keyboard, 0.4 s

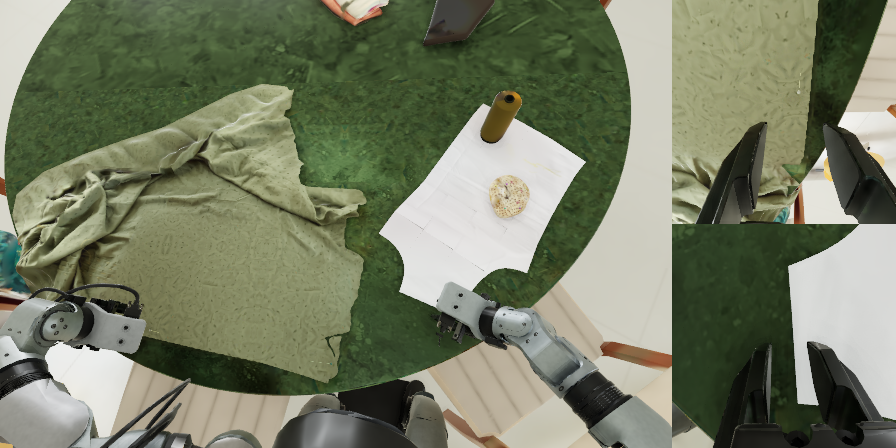R 128 694 91, -57 77 29, 47 2 88, 25. L -432 626 61, 2 100 5, -23 6 -97, 40. Camera 712, -9 93 36, 100 9 0

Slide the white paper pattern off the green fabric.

R> a2 r13 s2 z5
